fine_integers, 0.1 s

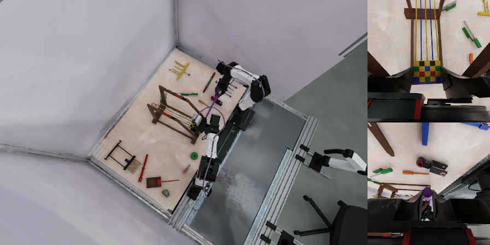R 214 -311 110, 2 31 -95, -100 -9 -5, 24. L 240 -18 114, 85 2 -52, 4 -100 4, 72. Camera 128 300 1298, 15 -24 -96, -84 -54 1
21374,-31065,10971,-21353,19422,2850,2386,23984,-1787,11441,27255,847,15342,7218

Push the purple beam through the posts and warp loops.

21421,-30927,10908,-21266,19553,3043,0,23982,-1788,11456,27262,839,15343,3114
